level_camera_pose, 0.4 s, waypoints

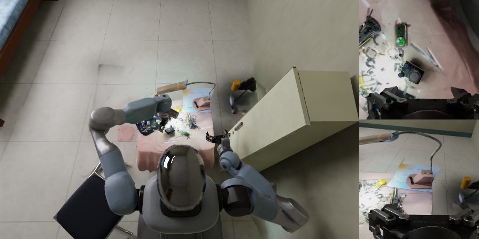R 230 1158 537, -9 55 83, 99 -5 14, 104. L -83 1248 603, 0 100 0, -47 0 -88, 103. Camera 1386, 1 88 47, 100 -1 0
R558790384491555583599495514104 L479812401500600500453500412103

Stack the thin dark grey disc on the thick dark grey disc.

done
